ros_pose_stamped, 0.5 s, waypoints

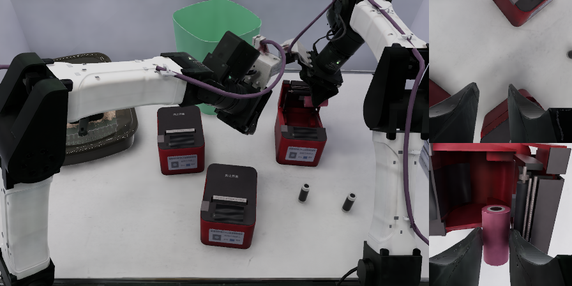R 456 -265 143, 9 39 -92, 99 -7 7, 27. L 326 -86 170, 52 -52 -68, -70 -71 1, 27. Camera -243 3 699, 69 -2 -72, -1 -100 2
right_pose: {position: {x: 0.4561, y: -0.2645, z: 0.1425}, orientation: {x: -0.710, y: -0.674, z: -0.173, w: 0.112}}
right_gripper: {position: 0.0268}
left_pose: {position: {x: 0.3263, y: -0.0859, z: 0.1702}, orientation: {x: 0.850, y: -0.345, z: 0.366, w: 0.155}}
left_gripper: {position: 0.0267}

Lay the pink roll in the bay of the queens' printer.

right_pose: {position: {x: 0.4458, y: -0.2615, z: 0.1459}, orientation: {x: -0.711, y: -0.667, z: -0.173, w: 0.143}}
right_gripper: {position: 0.0000}
left_pose: {position: {x: 0.3287, y: -0.0992, z: 0.1766}, orientation: {x: 0.840, y: -0.358, z: 0.376, w: 0.157}}
left_gripper: {position: 0.0263}
